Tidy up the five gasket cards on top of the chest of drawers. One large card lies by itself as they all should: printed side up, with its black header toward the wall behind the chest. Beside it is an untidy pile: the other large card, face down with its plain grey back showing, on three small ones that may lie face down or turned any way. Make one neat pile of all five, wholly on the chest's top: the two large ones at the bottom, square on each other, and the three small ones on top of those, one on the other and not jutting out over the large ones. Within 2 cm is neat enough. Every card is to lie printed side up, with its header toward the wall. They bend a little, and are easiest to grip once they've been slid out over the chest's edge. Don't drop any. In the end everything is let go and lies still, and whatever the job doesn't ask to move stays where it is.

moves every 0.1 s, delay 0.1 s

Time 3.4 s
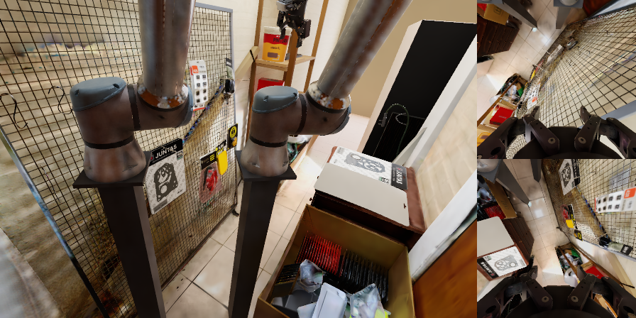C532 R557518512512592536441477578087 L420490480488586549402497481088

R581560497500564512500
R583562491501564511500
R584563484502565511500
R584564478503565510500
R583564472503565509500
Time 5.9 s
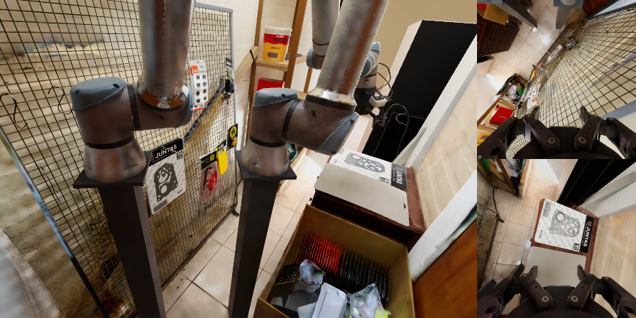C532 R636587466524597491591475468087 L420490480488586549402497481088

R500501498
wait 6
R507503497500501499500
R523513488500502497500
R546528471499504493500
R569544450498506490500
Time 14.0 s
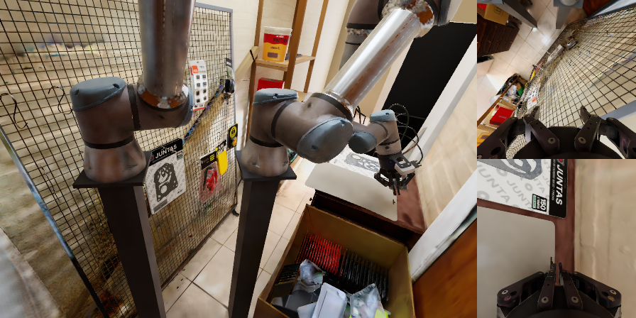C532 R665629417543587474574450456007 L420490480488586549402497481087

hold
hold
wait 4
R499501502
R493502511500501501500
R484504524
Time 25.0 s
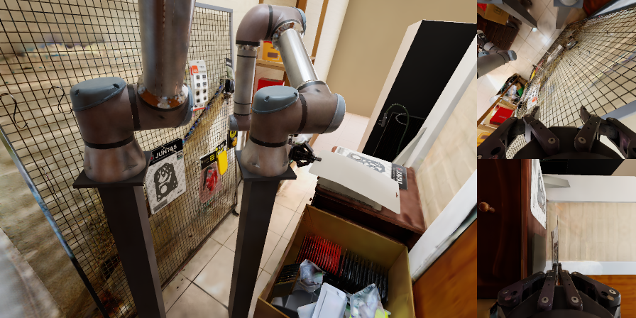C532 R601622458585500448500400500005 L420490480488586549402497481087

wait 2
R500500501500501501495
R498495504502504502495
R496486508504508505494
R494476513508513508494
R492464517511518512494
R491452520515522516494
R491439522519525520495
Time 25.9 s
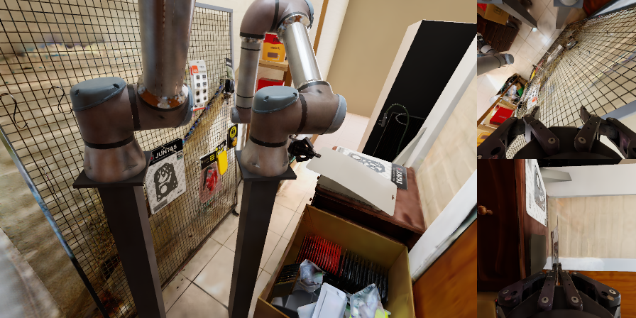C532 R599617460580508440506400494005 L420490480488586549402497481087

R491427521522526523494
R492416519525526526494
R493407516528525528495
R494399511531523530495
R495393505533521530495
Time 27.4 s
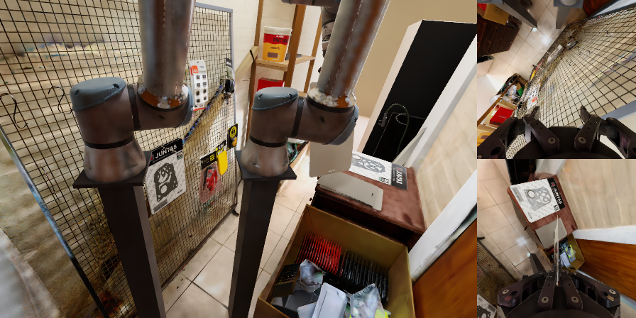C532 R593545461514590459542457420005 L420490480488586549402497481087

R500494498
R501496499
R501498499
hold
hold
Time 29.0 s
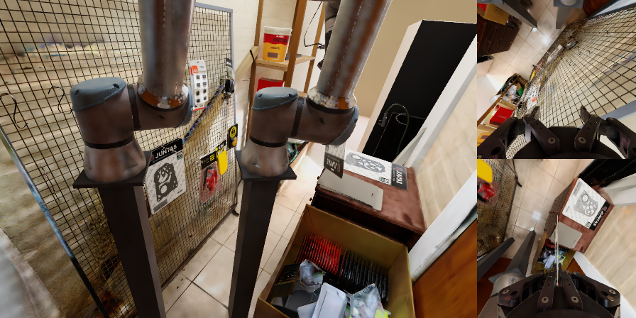C532 R593543460513591460599487504005 L420490480488586549402497481087

R499501501487414538495
R499501501486412538495
R499501501487419536495
R500500500488425533495
R500500500491444525495
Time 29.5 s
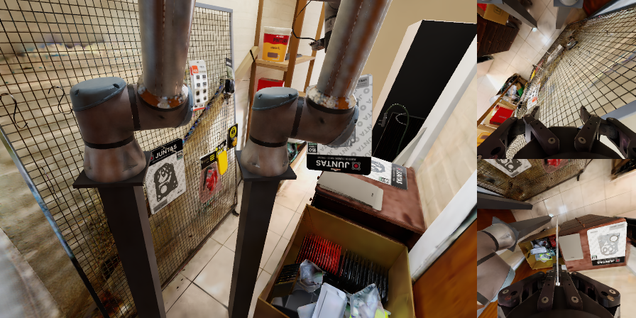C532 R593543460513591460564523573005 L420490480488586549402497481087

R500500500494462517495
R500500501497479510495
R499501501498489505495
R499501501499495502495
hold
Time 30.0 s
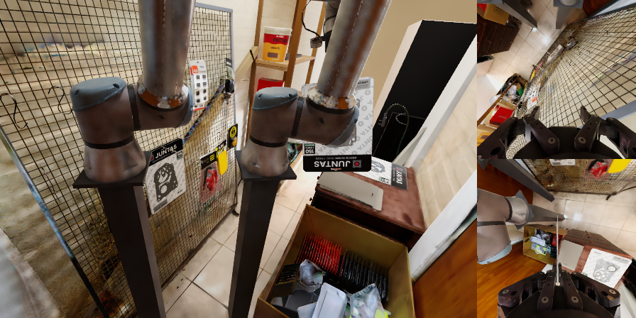C532 R593543460513591460533534588005 L420490480488586549402497481087

R501501502
R507504505496498499495
R516508511493496497495
R526514518488493494495
R537521526482490492495
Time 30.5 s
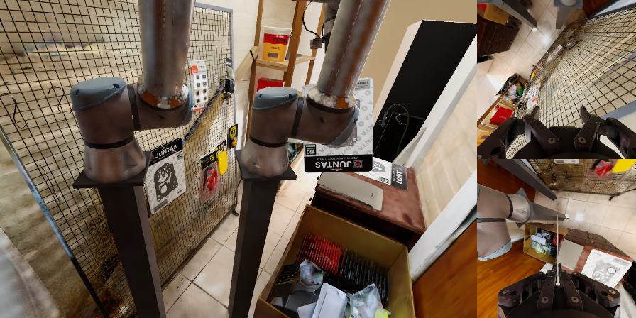C532 R595545462515589457530537588005 L420490480488586549402497481087

R547528534477486491495
R555537542472483490495
R562546549469479489495
R566557556465476489495
R569568560463474490495
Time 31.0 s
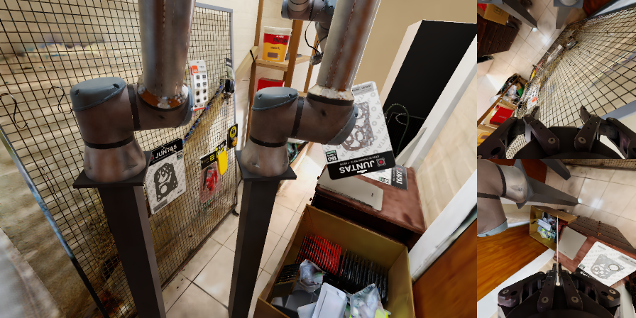C532 R609553472530575441522555581005 L420490480488586549402497481087

R569579563461472491495
R567590564460470492495
R550572549469477494495
R546579548469476495495
R543586546469476497495
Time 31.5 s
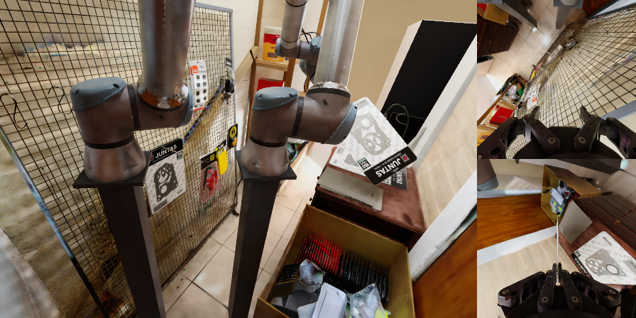C532 R628575489554546429507581558005 L420490480488586549402497481087

R542598545467474497495
R540606543466473498495
R535609538467473499495
R529605532470475500495
R523595525474478501495
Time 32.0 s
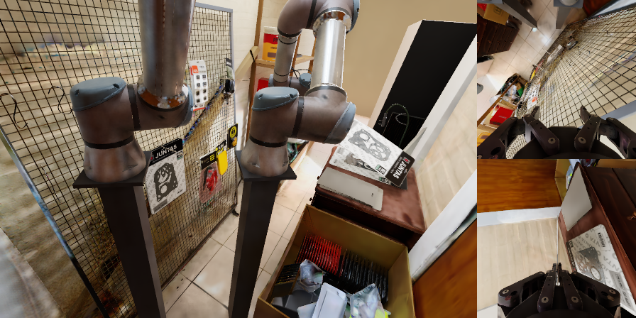C532 R641603502573521435497596527005 L420490480488586549402497481087

R517580518479483501495
R511560511485487501495
R507539507491492500495
R503523503495495500495
R502512502498498499495
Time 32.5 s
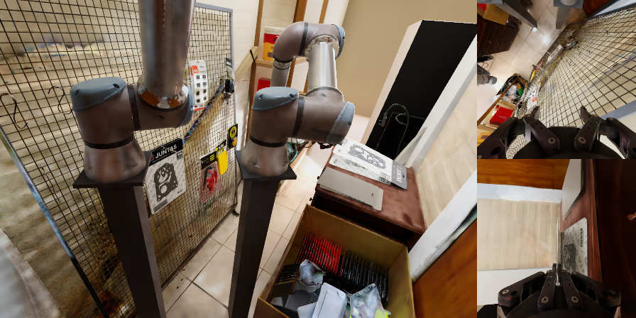C532 R646626507583509445492600506005 L420490480488586549402497481087

R500506501
R500503501
hold
hold
hold
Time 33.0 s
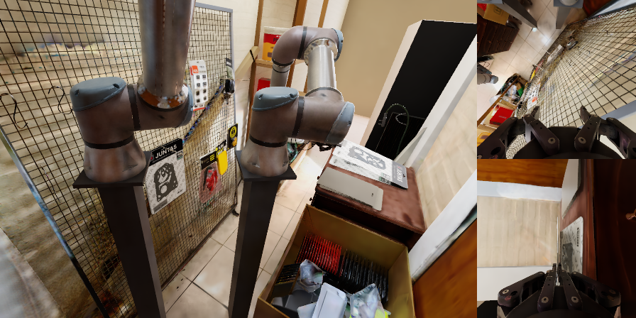C532 R646628508584508446493600504005 L420490480488586549402497481087

hold
hold
hold
R501501499504500508537
R502503498509500515537
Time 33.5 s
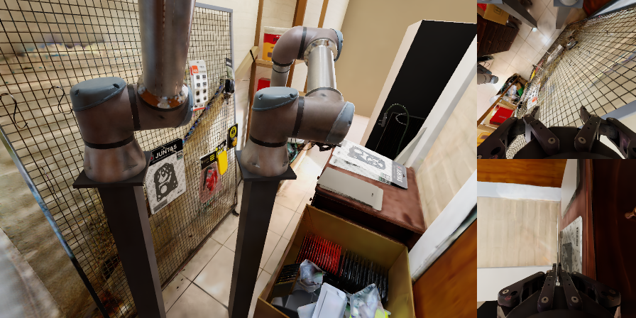C532 R646628508584508446493600505005 L420490480488586549402497481087

R503505497513500521537
R504506497516500525537
R504507497517499527525
R504508498518499528510
R504508498518499529500
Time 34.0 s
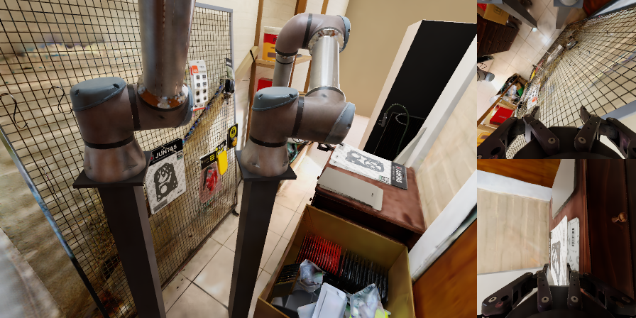C532 R647630507578535448471594519042 L420490480488586549402497481087

R504509499518499529500
R504509499519499529500
R504509499519499529500
R500507502517499525500
R496505504514499522500
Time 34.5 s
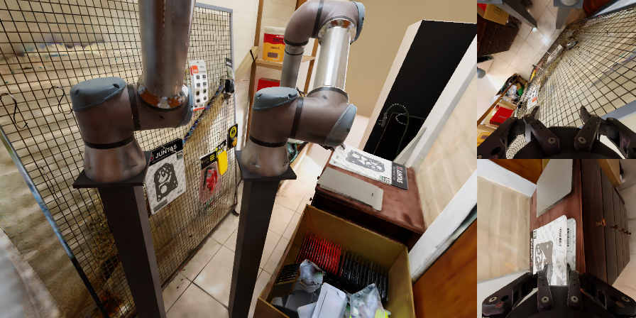C532 R648634506563565458445576536041 L420490480488586549402497481087

R491503507512499518500
R488502508509499514500
R490501506507500510500
R490499506506500509500
R490498506506500509500
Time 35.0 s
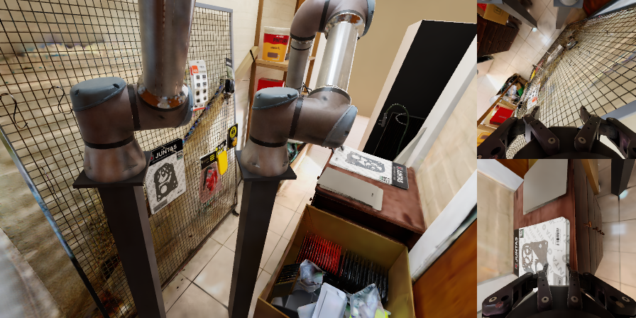C532 R645635508553578466434563542041 L420490480488586549402497481087

R491497505505500509500
R493493504507500511500
R494490503508500513500
R497486502509500515500
R498483501510500516500
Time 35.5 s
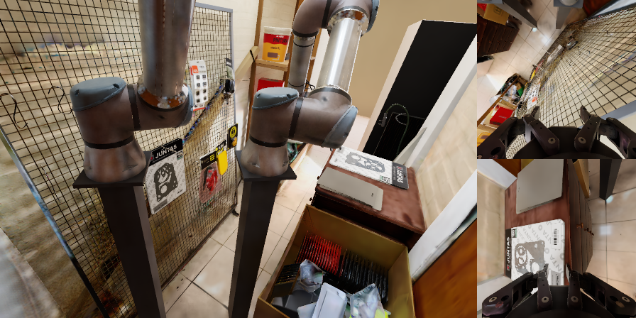C532 R643633510543586472428551547041 L420490480488586549402497481087

R500481500511500517500
R501480499511500517500
R501484499509500513500
R501489499506500509500
R501493499504500505500
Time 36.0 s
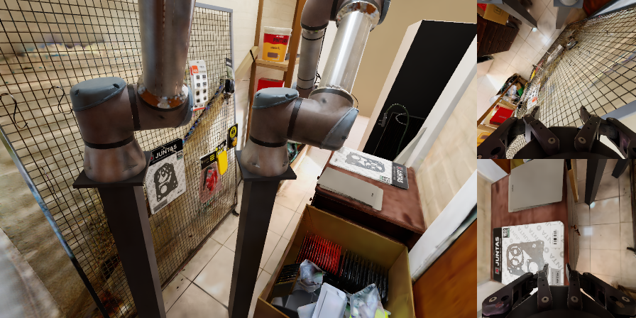C532 R642629510529594481421535551041 L420490480488586549402497481087

R501496499502500503500
R501497499
R501498499
hold
hold
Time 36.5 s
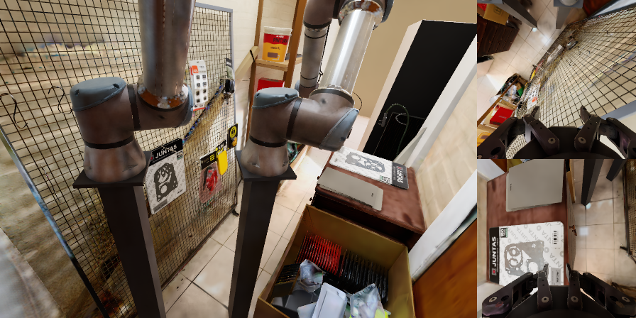C532 R643628510526595483420531552041 L420490480488586549402497481087

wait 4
R505501490
R519503463500500502500
R537505422501501505500
R552506377502502508500
R544505391502502507500
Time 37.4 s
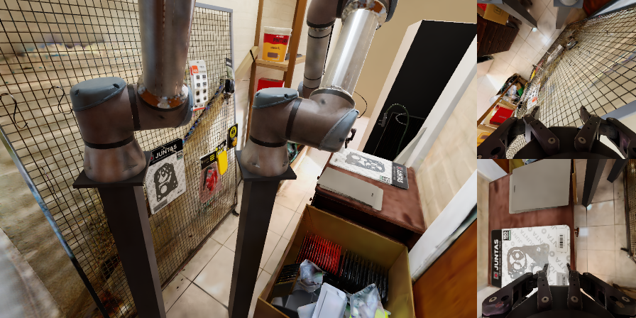C532 R647628502524595483420530552041 L420490480488586549402497481087

R544506362503502508500
R529504395503502506500
R526504368504502506500
R517503399504502505500
R512502376505502505500
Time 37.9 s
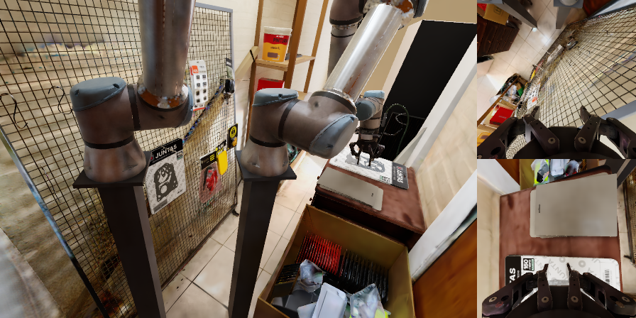C532 R659630461516598486419521555041 L420490480488586549402497481087

R503501366506501505500
R500501391505501503500
R494500395505501503500
R492500419504501502500
R493499443
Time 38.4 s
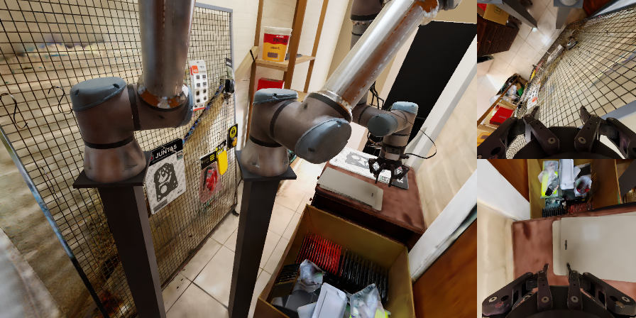C532 R660630428512599490419515557041 L420490480488586549402497481087

R495499465
R497500481
R498500491
R499500496
hold
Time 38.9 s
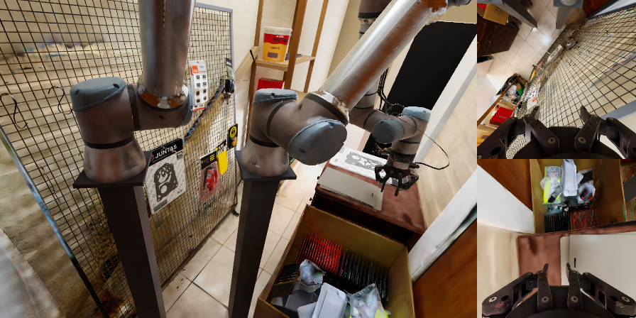C532 R658630419511599492419514557041 L420490480488586549402497481087

hold
hold
hold
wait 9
R500504499500500500490
R500508499500500500490
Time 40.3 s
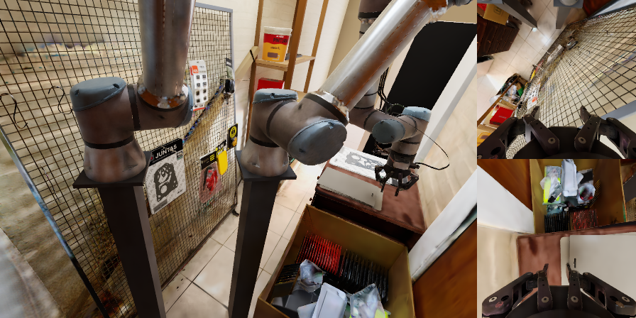C532 R658630419511599492419514557041 L420490480488586549402497481087

R499512499500500500490
R499515498
R499516499
R500517499
R500515499
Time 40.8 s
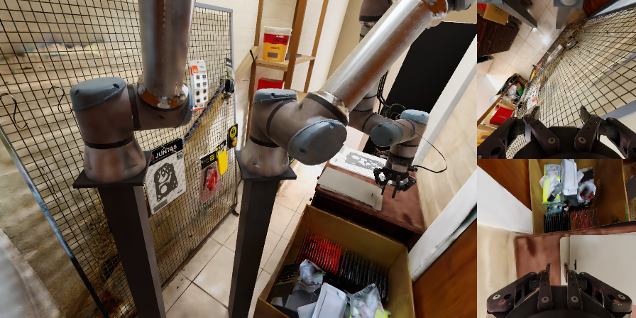C532 R658633419511599492419514557031 L420490480488586549402497481087

R500513499
R499511499
R499508499
R498506500
R497504501
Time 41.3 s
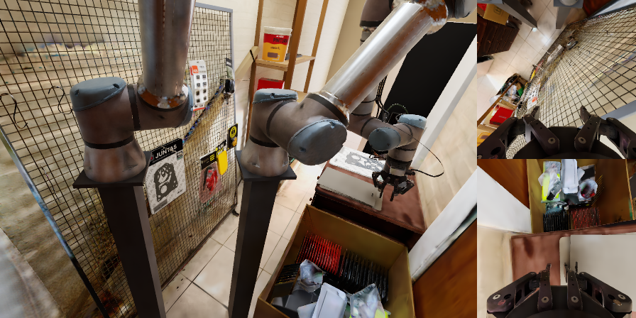C532 R658637419511599492419514557031 L420490480488586549402497481087

R495502503
R493502504
R491501505
R490501506
R490501506
